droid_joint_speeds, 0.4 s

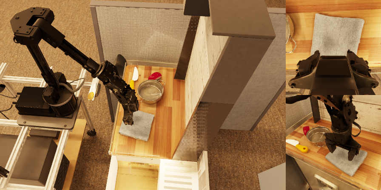R joints -7 1 46 5 35 -9, 249 -37 55, 16 -1 -99, -5 -100 0, 48. Camera 323 -428 754, -5 56 -83, 100 9 0

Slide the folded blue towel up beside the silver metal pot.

[-0.08, 0.08, 0.02, 0.04, -0.09, -0.04, 0.00]
